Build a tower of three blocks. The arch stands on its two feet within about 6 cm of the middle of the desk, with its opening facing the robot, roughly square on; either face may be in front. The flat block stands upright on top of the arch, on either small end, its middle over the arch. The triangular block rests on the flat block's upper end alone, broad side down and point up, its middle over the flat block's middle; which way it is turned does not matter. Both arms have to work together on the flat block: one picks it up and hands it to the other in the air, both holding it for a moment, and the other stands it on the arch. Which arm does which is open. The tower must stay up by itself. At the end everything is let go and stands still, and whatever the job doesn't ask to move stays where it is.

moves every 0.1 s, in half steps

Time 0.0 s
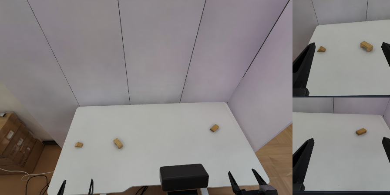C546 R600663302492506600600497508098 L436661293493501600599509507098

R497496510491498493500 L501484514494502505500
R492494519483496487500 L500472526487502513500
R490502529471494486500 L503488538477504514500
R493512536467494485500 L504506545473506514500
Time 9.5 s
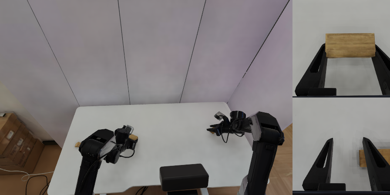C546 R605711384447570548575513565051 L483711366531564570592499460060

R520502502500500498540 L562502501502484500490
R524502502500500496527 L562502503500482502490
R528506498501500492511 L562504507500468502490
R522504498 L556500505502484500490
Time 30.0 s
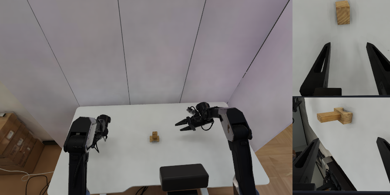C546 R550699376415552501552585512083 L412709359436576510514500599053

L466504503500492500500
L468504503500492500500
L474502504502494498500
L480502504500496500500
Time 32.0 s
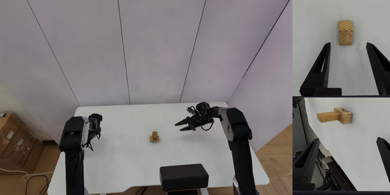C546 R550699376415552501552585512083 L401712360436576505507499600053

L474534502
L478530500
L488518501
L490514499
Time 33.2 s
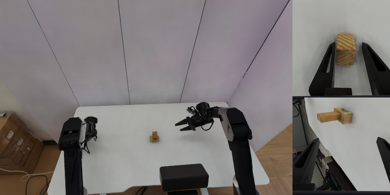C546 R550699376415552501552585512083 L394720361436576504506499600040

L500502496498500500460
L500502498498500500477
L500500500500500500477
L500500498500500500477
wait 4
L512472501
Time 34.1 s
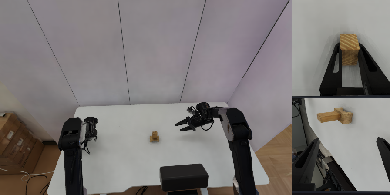C546 R550699376415552501552585512083 L394720360436576504506500600024

L522446502500504500490
L545442512502512500490
L565452519506518500490
L577464516502520500490
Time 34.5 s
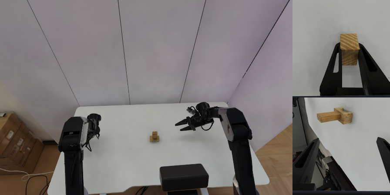C546 R550699376415552501552585512083 L401712362436576508511499599024

L550480508500512500490
L550484508502512500490
L561482509502516500490
L579478510502522500490
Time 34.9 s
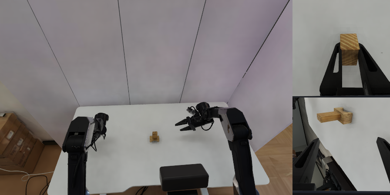C546 R550699376415552501552585512083 L413708363437576515523499597024

L555484509502516500490
L552486506500516500490
L562486507500520500490
L579482510500526500490
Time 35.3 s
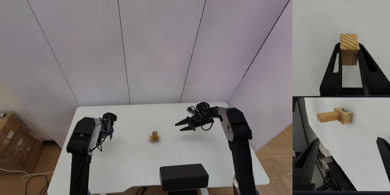C546 R550699376415552501552585512083 L422706364439576521532499595024

L557486509502518500490
L554486508502518500490
L561484509500522500490
L577482510500528500490
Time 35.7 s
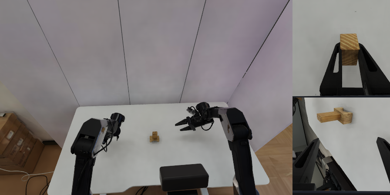C546 R550699376415552501552585512083 L436703366443576530547500588024

L583480513502530500490
L581480513502528500490
L579478512502526498490
L579478512502528498490
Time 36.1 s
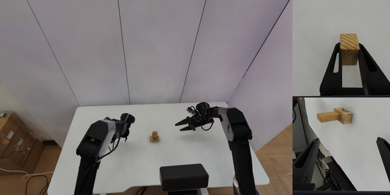C546 R550699376415552501552585512083 L450700367450577540563500578024

L579478512502528500490
L579480512502528498490
L581480511502528498490
L579480510502526498490
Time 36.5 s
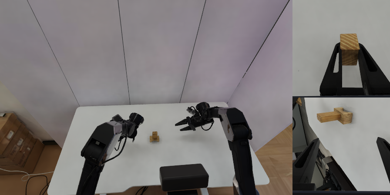C546 R550699376415552501552585512083 L464697369458577549576500565024

L581480511502526498490
L581480511502526500490
L581482511502526500490
L583484511502526498490
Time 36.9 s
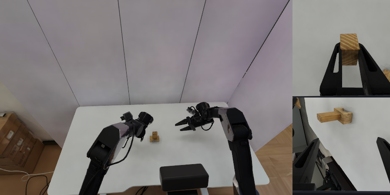C546 R550699376415552501552585512083 L477693371466576555585500553024

L556488507502518498490
L556488505500516500490
L566486507500518500490
L581484511502522498490
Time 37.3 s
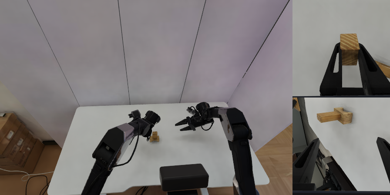C546 R550699376415552501552585512083 L488691372473576559591500542024

L558490505502516498490
L556492505502514498490
L564492503500516500490
L568492503500516500490
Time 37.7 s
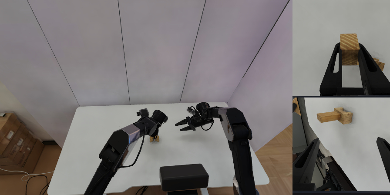C546 R550699376415552501552585512083 L499689374480576561595500532024

L560494501500514500490
L546502500502508498490
L534510497502506498490
L529514494
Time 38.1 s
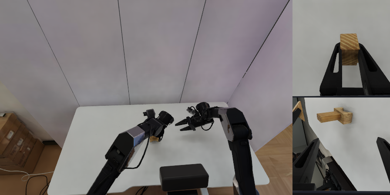C546 R550699376415552501552585512083 L508690373484577562597500525024

L525512494
L522508496
L520506496500502500490
L516506497
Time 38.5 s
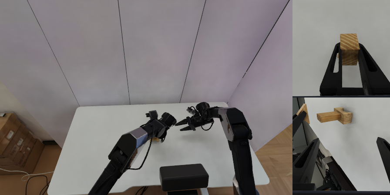C546 R550699376415552501552585512083 L512692373485577562597500523024

L516508497502502500490
L516506497
L510502495
L508500497
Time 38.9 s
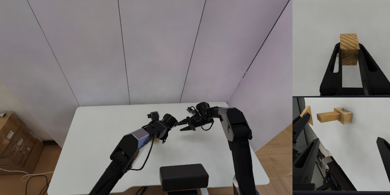C546 R550699376415552501552585512083 L513694372485577562597501523024

L504498498
L504498500
L504498500
L504496498
L504498498
hold
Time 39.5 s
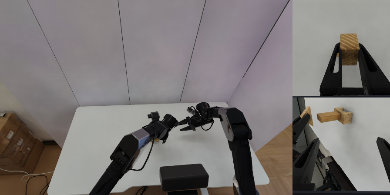C546 R550699376415552501552585512083 L514693372485577563597501523024

hold
hold
L502506498
L504512496
L504516494
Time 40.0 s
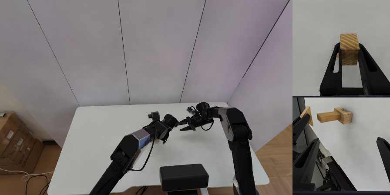C546 R550699376415552501552585512083 L515694372486576563597499523024

L503522492500500500490
L501520492
L500516494
L500512498
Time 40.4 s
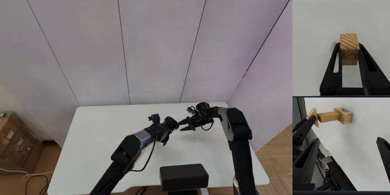C546 R550699376415552501552585512083 L515697371486576564597499523024

L500508500
L498510498
L498506498500500502526
L498506498500500502526
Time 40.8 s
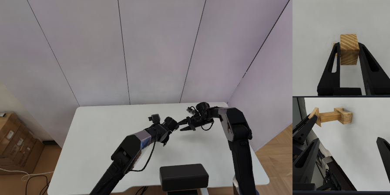C546 R550699376415552501552585512083 L515697371486576564597499523036

L498504498500502500521
L498504498
hold
hold
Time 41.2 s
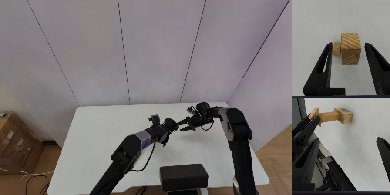C546 R550699376415552501552585512083 L515698371485576564597499523048

hold
hold
hold
hold
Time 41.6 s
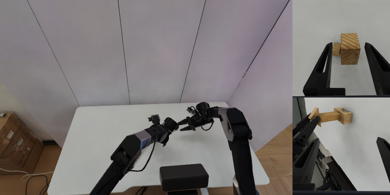C546 R550699376415552501552585512083 L515698371486575564597499523048

hold
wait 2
L503480488
L506458476
L511432463
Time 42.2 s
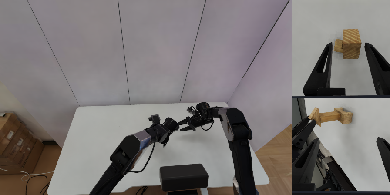C546 R550699376415552501552585512083 L515694368485576563597500522048

L516418457
L516418457
L515424459
L510456477
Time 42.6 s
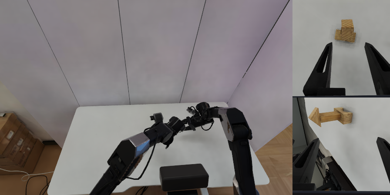C546 R550699376415552501552585512083 L517680360486576564598499522048

L507482493
hold
hold
hold
hold
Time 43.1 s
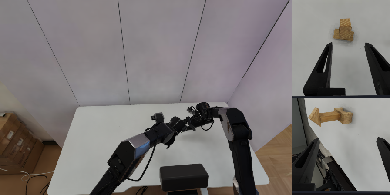C546 R550699376415552501552585512083 L518679359487576564598499522048

hold
hold
hold
hold
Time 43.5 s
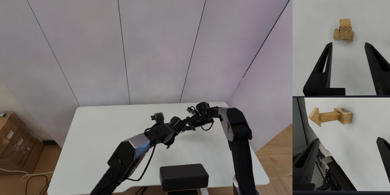C546 R550699376415552501552585512083 L518679359486576564598499522048

hold
hold
hold
hold
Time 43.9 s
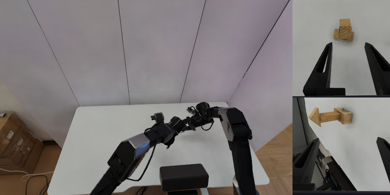C546 R550699376415552501552585512083 L518679359486576564598499522048

hold
hold
hold
hold
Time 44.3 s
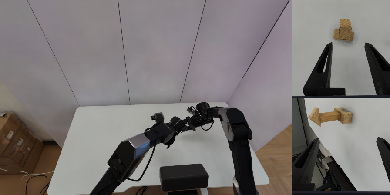C546 R550699376415552501552585512083 L518679359486576564598499522048

done
